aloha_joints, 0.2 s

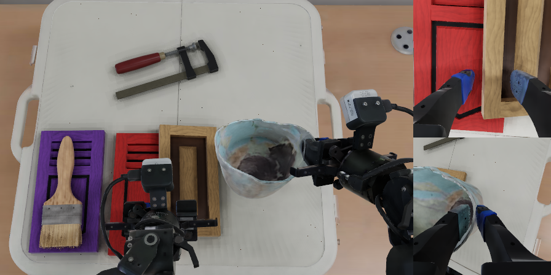R joints 13 33 -7 84 57 12 -55, 362 -170 167, 56 46 -69, 25 -89 -39, 6. L joints -8 4 29 69 -10 31 44, 296 40 32, 47 2 -88, 4 -100 0, 38. Camera 130 -31 832, 34 0 -94, 1 -100 0
[-0.133, 0.064, 0.501, 1.198, -0.168, 0.543, 0.770, 0.41, 0.234, 0.569, -0.122, 1.461, 0.988, 0.202, -0.966, 0.06]

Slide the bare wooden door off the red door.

[-0.142, 0.065, 0.499, 1.198, -0.169, 0.542, 0.776, 0.00, 0.234, 0.569, -0.122, 1.461, 0.988, 0.202, -0.966, 0.00]
